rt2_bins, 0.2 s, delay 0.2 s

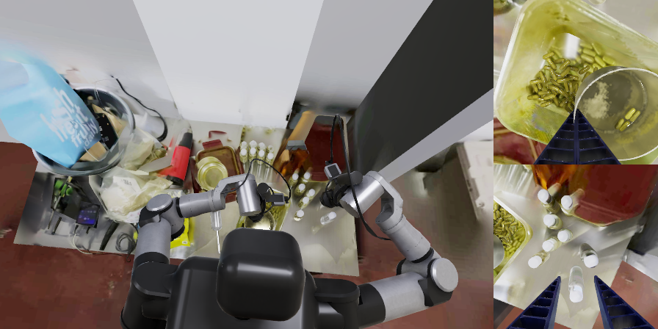R 342 -279 192, 23 11 -97, 42 -91 0, 46. L 300 -29 61, 3 -20 -98, -99 -17 0, 2. Camera 72 4 1293, 31 2 -95, 9 -100 1

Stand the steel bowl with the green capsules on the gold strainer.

0 128 128 128 128 128 128 140 127 127 142 128 129 128 255
